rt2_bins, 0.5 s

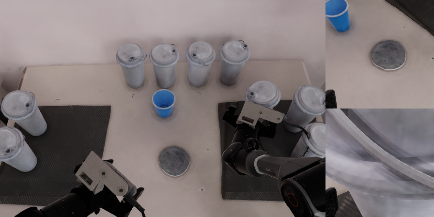R 449 -260 66, 83 -39 -40, -43 -90 -1, 93. L 210 91 201, 56 -52 -65, -68 -74 0, 93. Camera -2 -14 848, 52 2 -86, -1 -100 -3

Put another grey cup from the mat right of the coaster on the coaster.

0 130 127 126 128 127 126 0 128 128 128 128 128 128 0
